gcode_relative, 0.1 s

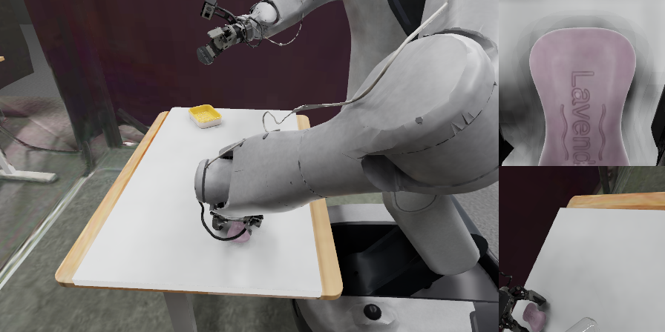R 446 -256 286, 70 69 -18, 41 -59 -70, 120. L 298 191 15, -1 -50 -86, -100 3 -1, 80. Camera 247 705 544, 5 -81 -58, -100 -6 0

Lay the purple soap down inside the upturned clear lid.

T1 G91 G1 X0.0 Y0.0 Z0.0 A0.0 B0.0 C0.0 S120.2
T2 G91 G1 X0.7 Y0.1 Z0.1 A0.0 B0.0 C0.0 S40.0
